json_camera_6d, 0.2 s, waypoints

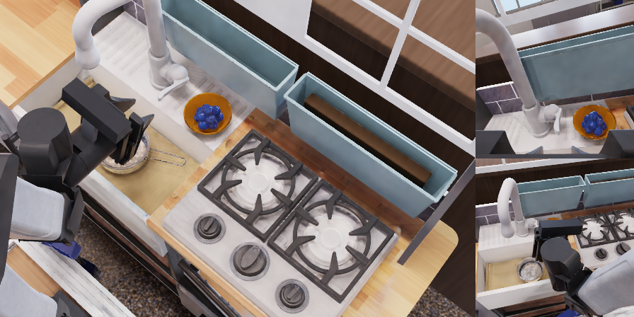R -151 -69 903, 57 -63 53, 77 63 -8, 34. Camera 839, 0 -46 -89
{"arm": {"position": [-0.151, -0.069, 0.903], "rotation": [0.279, -0.454, -0.846, 0.774, 0.628, -0.081], "gripper": 0.034}}

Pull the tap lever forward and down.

{"done": true}
